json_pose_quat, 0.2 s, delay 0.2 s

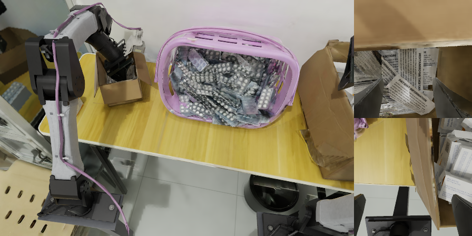R 276 -359 313, 47 -2 -88, -3 -100 0, 87. L 439 284 85, 4 -50 -87, -94 -32 15, 50. Camera -121 17 716, 54 7 -84, 12 -99 0
{"right": {"position": [0.276, -0.359, 0.313], "rotation": [0.006, 0.970, -0.014, 0.243], "gripper": 0.087}, "left": {"position": [0.439, 0.284, 0.085], "rotation": [0.203, 0.797, -0.546, 0.161], "gripper": 0.050}}

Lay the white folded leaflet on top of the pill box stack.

{"right": {"rotation": [0.006, 0.970, -0.014, 0.244]}, "left": {"position": [0.438, 0.281, 0.083], "rotation": [0.206, 0.796, -0.545, 0.164], "gripper": 0.049}}
